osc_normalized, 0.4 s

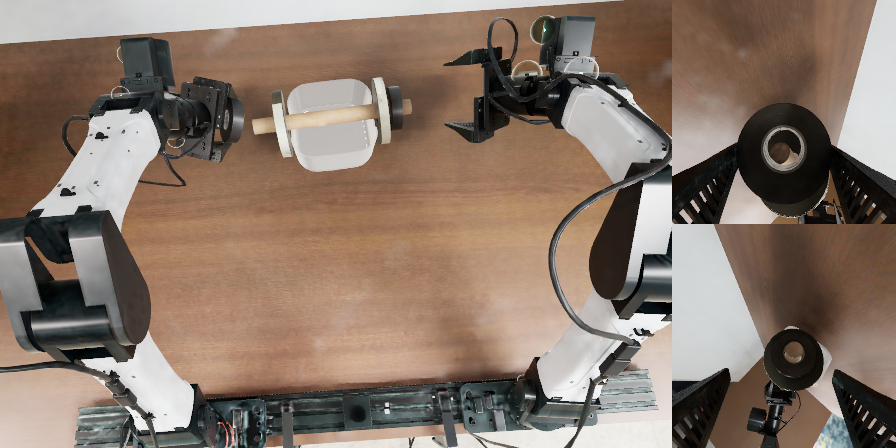R 492 -183 127, 45 66 -59, -77 -4 -64, 92. L 486 193 103, 45 -37 -81, 79 -25 55, 76. Camera 60 30 791, 31 -1 -95, -7 -100 -1

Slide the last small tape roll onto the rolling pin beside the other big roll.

[0.000, 0.000, 0.000, 0.000, 0.000, 0.000, -1.00, -0.026, -0.130, -0.013, -0.001, 0.003, -0.067, 0.26]
